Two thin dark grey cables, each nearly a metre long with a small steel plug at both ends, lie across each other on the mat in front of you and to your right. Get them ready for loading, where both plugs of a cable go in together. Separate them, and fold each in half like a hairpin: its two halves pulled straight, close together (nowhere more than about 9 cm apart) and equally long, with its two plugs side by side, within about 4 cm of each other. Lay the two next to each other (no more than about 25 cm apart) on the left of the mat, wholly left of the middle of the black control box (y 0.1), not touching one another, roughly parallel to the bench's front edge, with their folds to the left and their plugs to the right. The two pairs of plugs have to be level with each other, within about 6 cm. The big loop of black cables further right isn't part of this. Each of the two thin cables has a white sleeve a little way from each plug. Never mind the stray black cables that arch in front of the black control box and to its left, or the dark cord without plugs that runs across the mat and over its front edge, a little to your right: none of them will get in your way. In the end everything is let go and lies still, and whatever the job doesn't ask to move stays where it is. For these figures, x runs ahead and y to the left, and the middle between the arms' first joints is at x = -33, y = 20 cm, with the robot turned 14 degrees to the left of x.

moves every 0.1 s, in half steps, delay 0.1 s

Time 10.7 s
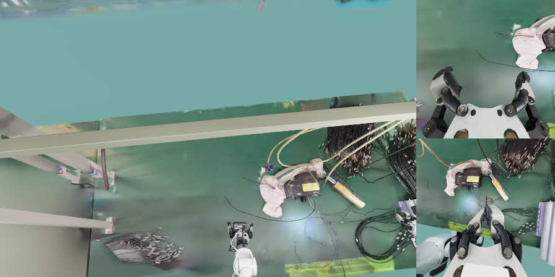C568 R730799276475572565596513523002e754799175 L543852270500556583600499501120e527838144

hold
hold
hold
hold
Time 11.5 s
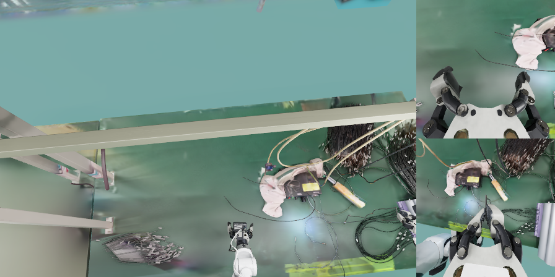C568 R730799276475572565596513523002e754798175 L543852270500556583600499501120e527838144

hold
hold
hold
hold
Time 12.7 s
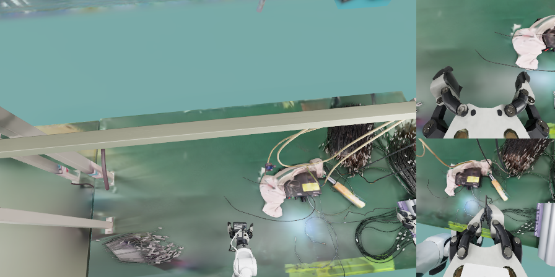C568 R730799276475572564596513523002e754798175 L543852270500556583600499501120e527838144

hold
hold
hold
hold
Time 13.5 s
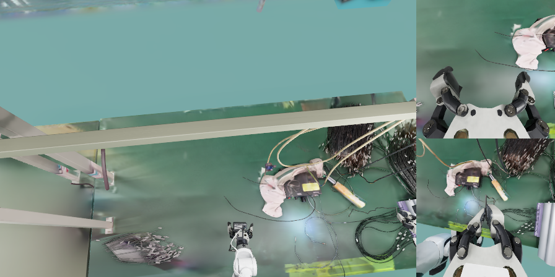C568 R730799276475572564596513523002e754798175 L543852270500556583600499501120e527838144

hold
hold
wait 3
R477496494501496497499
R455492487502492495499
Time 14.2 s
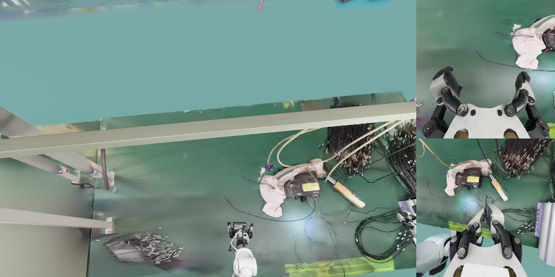C568 R728799275475572564596512524002e754798175 L543852270500556583600499501120e527838144

R437490485504490494499
R428492486504490494499
R429494488504490496499
R429496493503490496499
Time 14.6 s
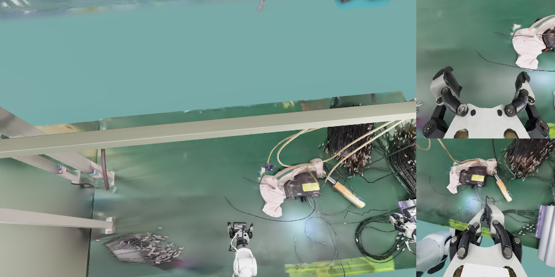C568 R715797272473572564595509530002e754797177 L543852270500556583600499501120e527838144

R426498494501492497499e500496527
R428498495503494496499e499494530
R428498495503494496499
R426500499
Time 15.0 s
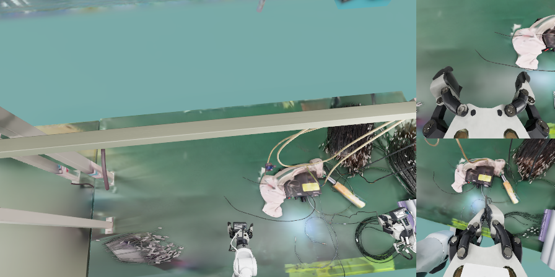C568 R701798271472573563594507533002e755795181 L543852270500556583600499501120e527838144

R428504500500496496499
R430506499
R427508501
R429510502499498498499
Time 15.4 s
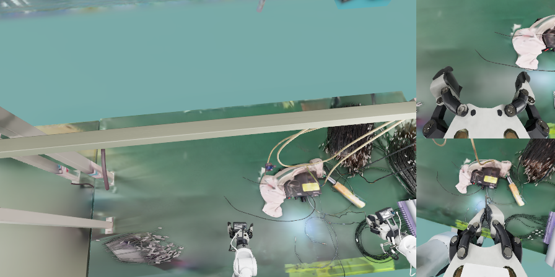C568 R687798271472573562594506534002e755787187 L543852270500556583600499501120e527838144

R429512502496498497499
R427512501
R431512501
R431514501498498496499
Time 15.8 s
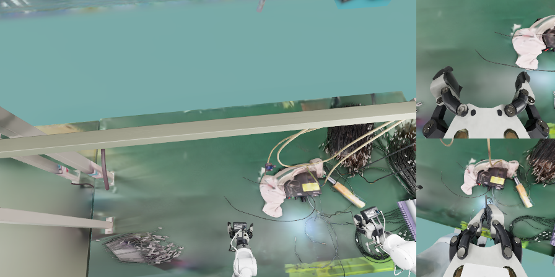C568 R673800271472574561594506534002e752777195 L543852270500556583600499501120e527838144

R428518500496500497499
R433518500
R435520499497498499499e466440544
R430524499496500497499e461438546
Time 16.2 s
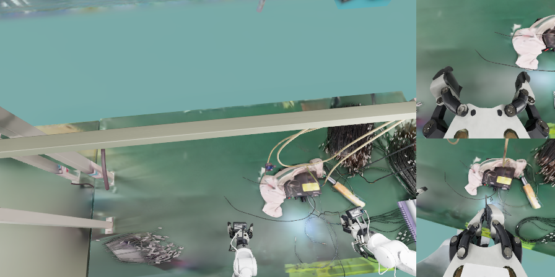C568 R658804270472576558594508535002e747766205 L543852270500556583600499501120e527838144

R439522503498502496499
R437526500497500499499
R436532498496500500499
R440532501495500498499
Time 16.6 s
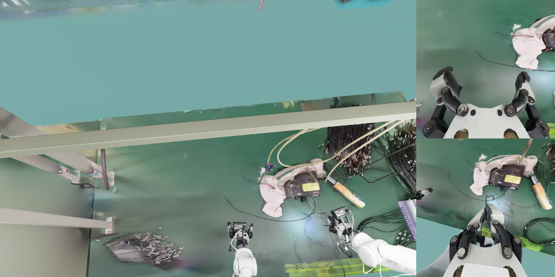C568 R645810270473578556594509533002e738756214 L543852270500556583600499501120e527838144

R445532503496500497499
R443536502497500499499
R445540498496502500499
R447542497493502499499e438478537
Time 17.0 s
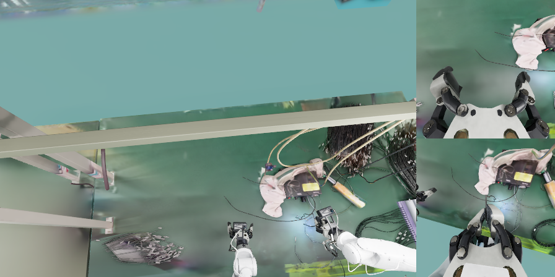C568 R633817269473580553594510532002e726749222 L543852270500556583600499501120e527838144

R447546497493500499499
R450546498496500500499
R450550494494502501499
R449552492492502502499e436492529
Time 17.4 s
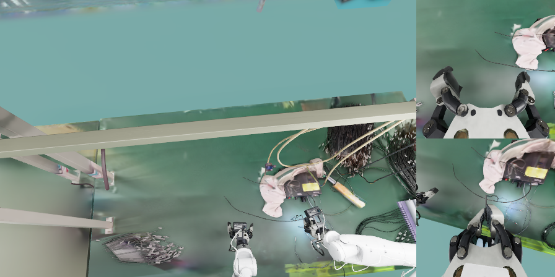C568 R623826268473583549594512531002e715748230 L543852270500556583600499501120e527838144

R451550495494500501499e436486523
R458550501496500500499
R456554497494502501499
R458556492492502502499e438502520
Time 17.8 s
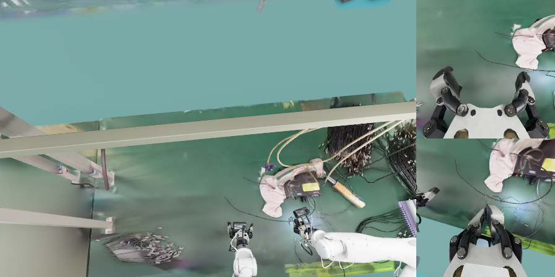C568 R613837267472585545594515529002e703748235 L543852270500556583600499501120e527838144

R454554494492500502499e431494514
R461554502495502498499
R460554500496502500499
R460558495494500501499e438512511
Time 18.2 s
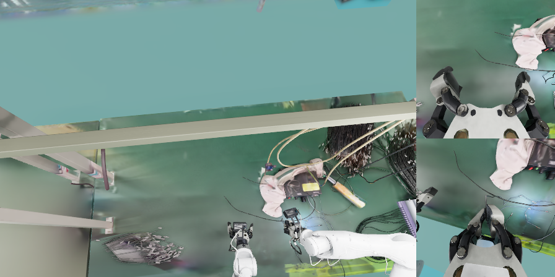C568 R604847265471587540594518527002e690751239 L543852270500556583600499501120e527838144

R460560495494500501499e435510508
R465556502496502500499
R463558498494502501499
R462562496494502501499
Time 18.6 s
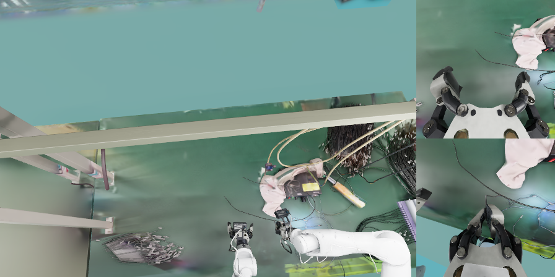C568 R595859264470589535594522526002e679756241 L543852270500556583600499501120e527838144

R464562495494502501499e450534507
R467562496494502501499e451534504
R469564500494500501499
R470564497494500501499
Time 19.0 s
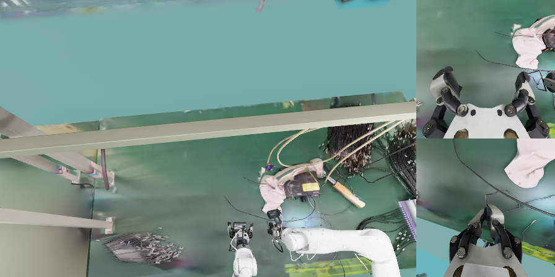C568 R588871263469590531594524524002e670764243 L543852270500556583600499501120e527838144

R471566496494502501499
R473568495491500500499
R476568496493500499499e454540494
R475568499494502501499e453540490
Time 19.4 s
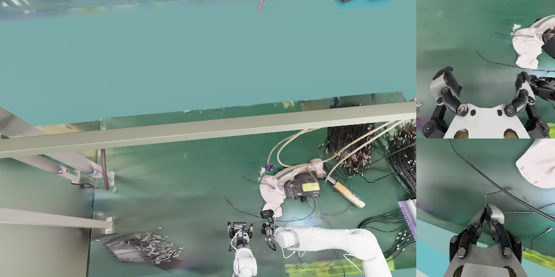C568 R582884262468591526594527522002e663775243 L543852270500556583600499501120e527838144

R475568499494500501499
R479568499493502499499
R479564497
R481564494496500500499
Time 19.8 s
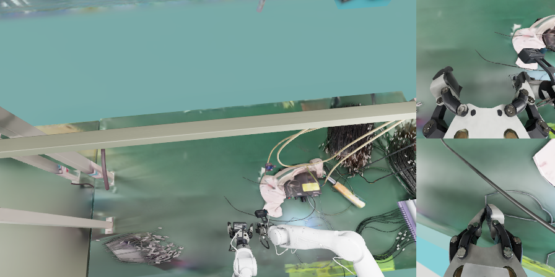C568 R575895263466591524593529520002e655784240 L543852270500556583600499501120e527838144

R491564487493500499499
R501562488e465530479
R491526500501502502525e472506485
R499508503502500499525
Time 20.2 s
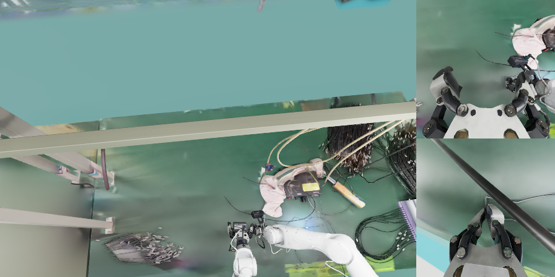C568 R573905260466592520593530518007e650790238 L543852270500556583600499501120e527838144

R503500505502500499518
R502500504
hold
hold
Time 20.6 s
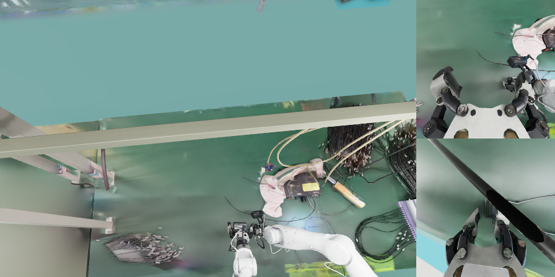C568 R573905261466592520594530518025e650789237 L543852270500556583600499501120e527838144

hold
R505476502
R512454501502498499500
R521436507504496498500 L506512499496498500490
R530432505504494496500 L512524496491498500490
R530432507504496496500 L516526496491498500494
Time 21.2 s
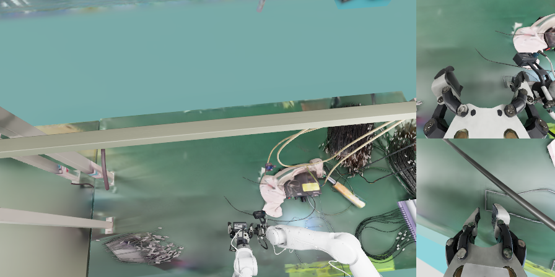C568 R577895260468593520594528522025e653780239 L544855269499559581600499502111e527838145

R537438506504494496500 L521534496487496500482
R545440509504492496500 L529546495484494499482
R546444508506492495500 L530546496484494499489
R547446505506492495500 L530548494482494500481
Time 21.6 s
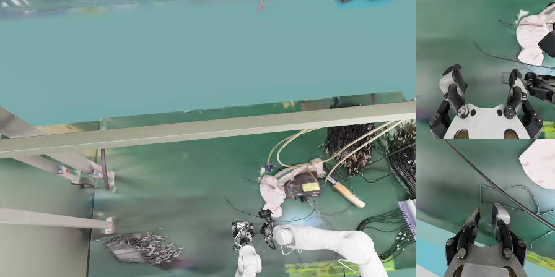C568 R586884261470593522593524527025e659767240 L548863268495567574600500507094e530840149

R551446504506490495500 L531548496482494500482
R550448506506492495500e546450497 L531546496483496497489
R553454507506492495500e547454497 L530548496483494497480
R555456504506490495500 L529552495481492498481
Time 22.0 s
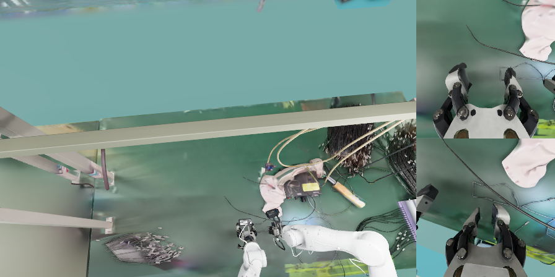C568 R596874262473593524592518534025e667757239 L553873266492576564599500512069e533842154

R551462504506490495500 L530546494484496499489
R555466504506490495500 L530546496484496499482
R563468505507488492500 L531552496483494497483
R558472505507490492500 L530544496485494496490e508502530
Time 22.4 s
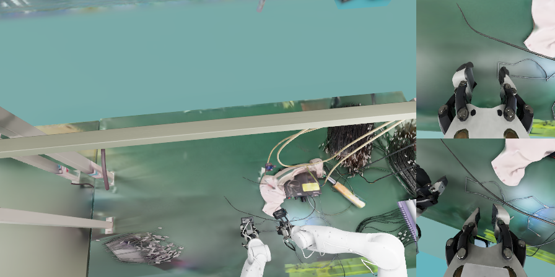C568 R608867263475593527590512543025e674748237 L559884265491584554599501516043e537844159

R558476505508490494500 L529544495486496498486e507500528
R562480503508490494500 L527544496488496499488
R560482504507490492500e540476487 L529544495490496498493
R535488503504494496500e528488493 L519526497493498499500
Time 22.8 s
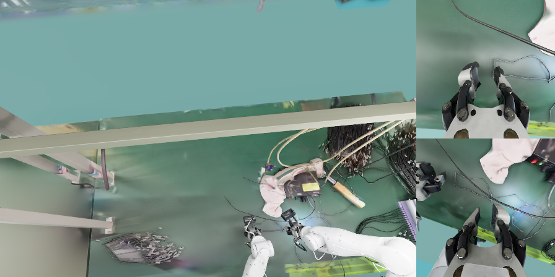C568 R619863264477593530586505550025e680742234 L565893263490588546598501519030e541845163

R528490502502496499500 L514518502
R530490501504494498500 L514518502
R530492503504496496500 L517520498
R522494500 L514518497e503500505
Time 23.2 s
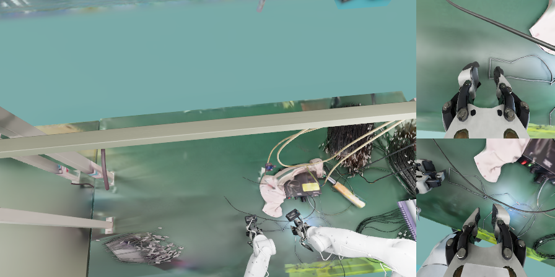C568 R625862264478592532585502553025e684739232 L567897264490589545598501519030e543845164

R519494502502496499500 L512516496497500499500e501500506
R516494501 L506512499
R515494499502498499500 L505508502
R513496500 L510508502
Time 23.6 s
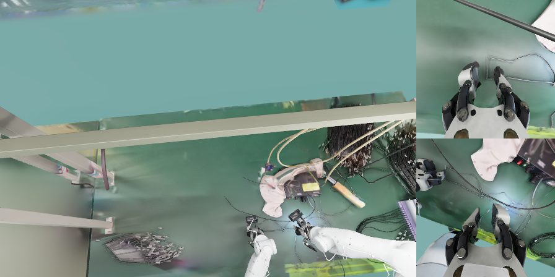C568 R628861264478592532584501555025e686738231 L569900263490589544598501519030e544846165

R512496501502498499500 L509508500
R512496501504498498500 L509508500
R507496501 L506506499
R504498503 L504504498
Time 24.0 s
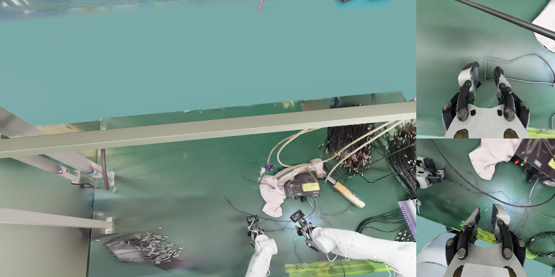C568 R630860264479592533583499556025e687737230 L570901263490589544598501519030e545846165

hold
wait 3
L500506500
L500512500498502501500
L499510498
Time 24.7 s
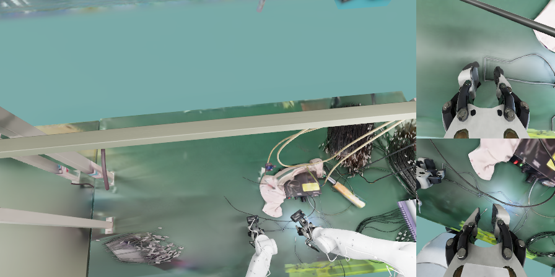C568 R630860265479592534583499556025e687737230 L570903263490590543598502519030e545846165

L500510500
L499510503499504498500
L500510500
L496506500
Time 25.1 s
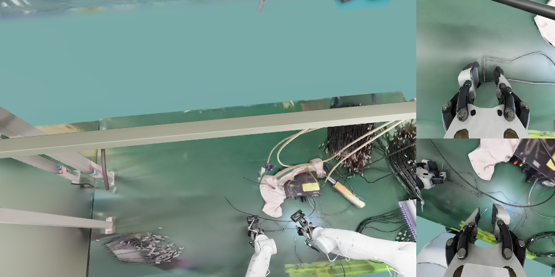C568 R630860265479592534583499556025e687737230 L571904263492590543599501517030e545846165

L497506499
L497508499
L500510500
L500508500
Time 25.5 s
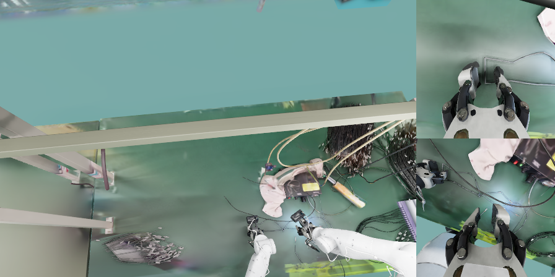C568 R630860265479592534583499556025e687737230 L570906263491590543599501517030e545846165

L502508499
L500508500
L500508500
L500500500
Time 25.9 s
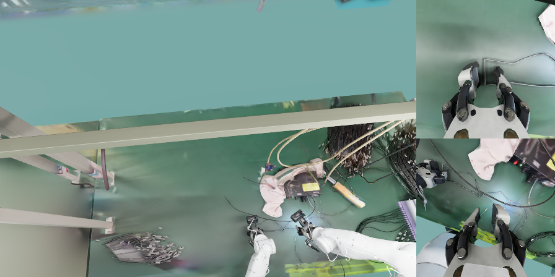C568 R630860265479592534583499556025e687737230 L570906264491589544599501517030e546846165

L500500500500500500500
hold
hold
L500502500500500500490
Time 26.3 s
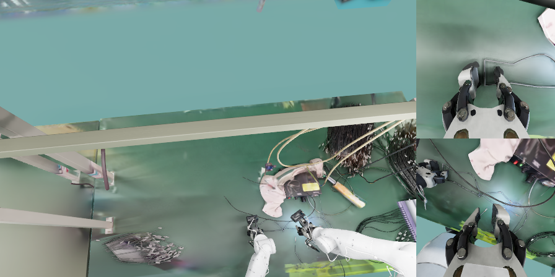C568 R630860265479592534583499556025e687737230 L570906264491589544599501517030e546846165

L500502500500500500490
L501502497500500500474
L501502497500500500479
L502502499499500498491
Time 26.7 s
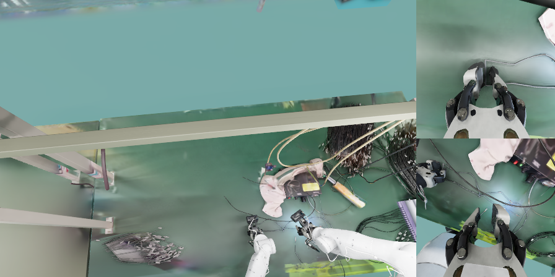C568 R630860265478592534583499556025e687737230 L570907264491589544599501517002e546846165

hold
hold
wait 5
R506512504497492499500
R513524507497484499500
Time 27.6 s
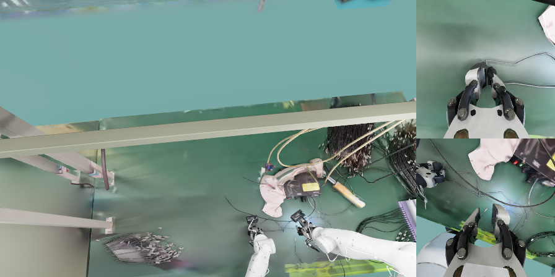C568 R630861265477592533581499559025e687737231 L570907264492589544599501517002e546846165

R527542513496476496500
R532554515495470494500
R538558517495468494500
R538558517495468494500
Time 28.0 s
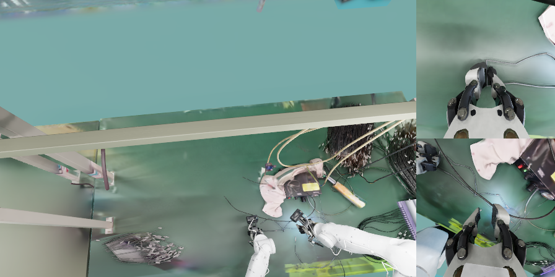C568 R635869268472593525566500575025e686742234 L570907264492589544599501517002e546846165

R537558520496468493500
R536560518496466493500
R534560519496468493500e503548528
R533558522497468495500e506552526
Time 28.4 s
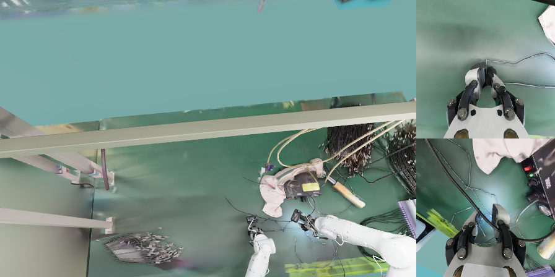C568 R642881272471594516545499589025e685749238 L570907264492589544599501517002e546846165

R533558517497470495500
R531560518497472495500
R526556516498476496500
R521550514501482497500
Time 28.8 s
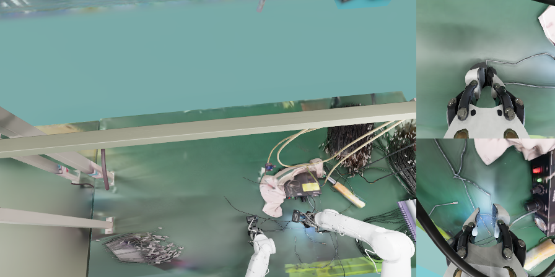C568 R648891275471595508525500597025e685758242 L570907264492589544599501517002e546846165

R516540510499488498500
R509524504499494498500
R506520504501496497500
R504520504500494500500
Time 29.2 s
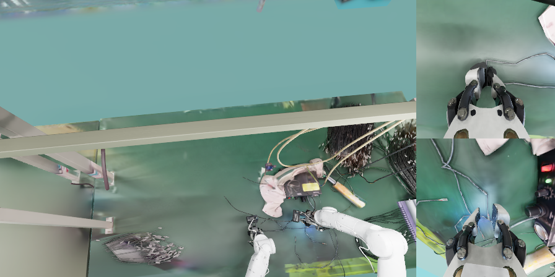C568 R650897276472596506519499598025e684764244 L570907264492589544599501517002e546846165

R506520504e507522505
R506518504500496500500
R504516503
R504514503499498498500
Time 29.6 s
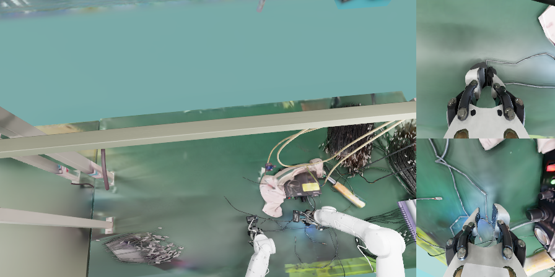C568 R651900277471596505516500599025e685767245 L570907264492589544599501517002e546846165

R504512503500496500500
R504514503
R503512501
R503506501
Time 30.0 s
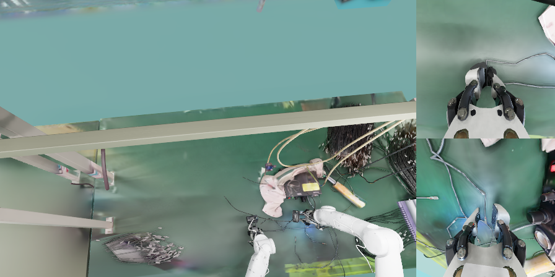C568 R652902277471596504514500599025e684769245 L570907264492589544599501517002e546846165

hold
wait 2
R500506500
R499512498
R499510498
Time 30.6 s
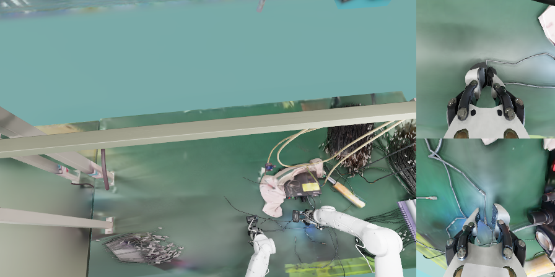C568 R652904277471596504514500599025e684770245 L570907264492589544599501517002e546846165

R499510498501502497500
R499510498
R500510496
R498510496
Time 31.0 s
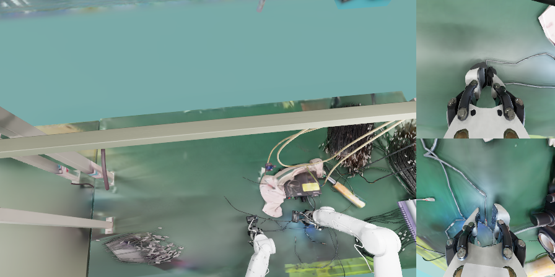C568 R652905277472596505515499599025e684772246 L570907264492589544599501517002e546846165

R499512498
R498510496
R499508498
R497508499
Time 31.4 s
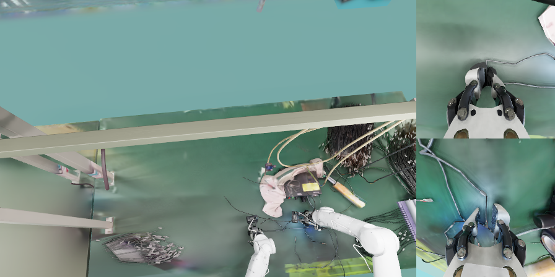C568 R652907276472596505515499599025e684773246 L570907264492589544599501517002e546846165

R498508501
R497508499
R500500500
R500500500
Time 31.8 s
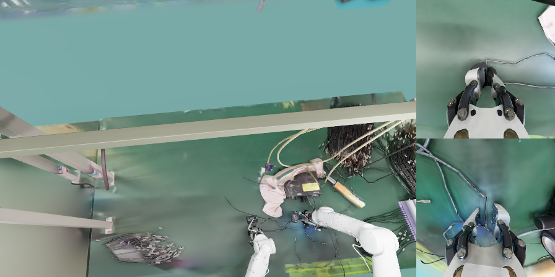C568 R652908277472596505515499599025e684774246 L570907264492589544599501517002e546846165

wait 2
R500502500500500500495
R500502500500500500495
R499502498500500500476
R499502498500500500478
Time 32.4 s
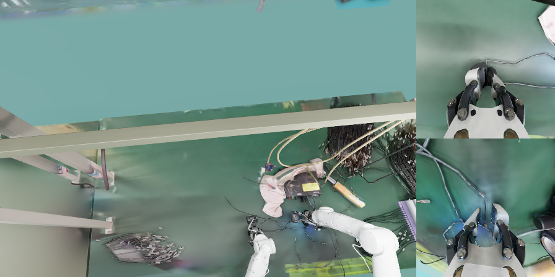C568 R652908277472596505515499599011e683774246 L570907264492589544599501517002e546846165

R499502498500500500490
hold
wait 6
R494496496 L484496499500504500499
R486494494500498500499 L469492500499506503499
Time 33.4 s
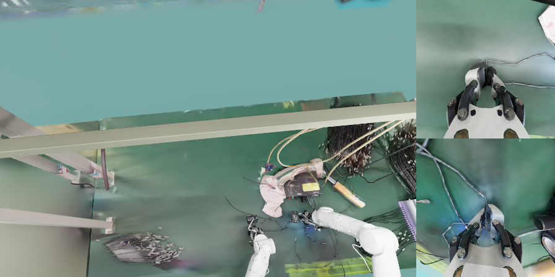C568 R652908276472596505515499599002e683774246 L569907264493590544599501515002e543846164

R474490488498494501499 L442486500499506503499
R472488489500494500499 L433484500501510502499
R470488488500492500499 L420486500502506504499
R467490487500492500499 L422490496501504502499
